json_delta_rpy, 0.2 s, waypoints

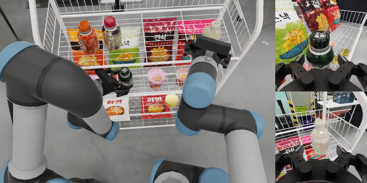R 429 -266 613, 79 -37 -48, -42 -91 0, 85. L 480 24 330, 51 -72 -47, -82 -58 0, 85. Camera -13 -1 1238, 42 -3 -91, -7 -100 0

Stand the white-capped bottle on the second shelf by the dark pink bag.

{"right": {"position": {"x": 7.0, "y": -3.0, "z": -1.2}, "rotation": {"roll": -0.2, "pitch": -0.3, "yaw": 0.2}}, "left": {"position": {"x": -0.4, "y": -0.1, "z": -0.7}, "rotation": {"roll": 0.0, "pitch": -0.1, "yaw": 0.0}}}
